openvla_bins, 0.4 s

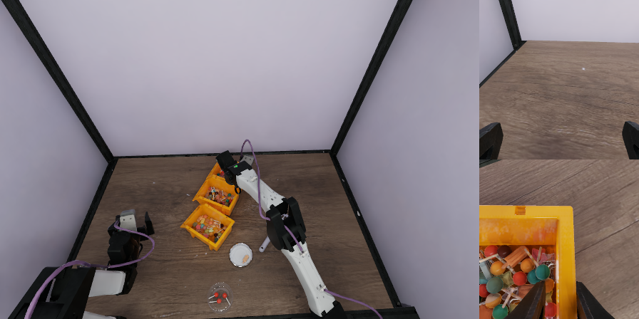R 23 80 1008, 26 8 96, 92 29 -27, 20. L -394 217 838, -26 -55 79, 96 -15 22, 87. Camera 873, 1 -66 -75

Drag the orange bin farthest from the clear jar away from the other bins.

129 128 128 128 129 128 0 128 128 128 128 128 128 255
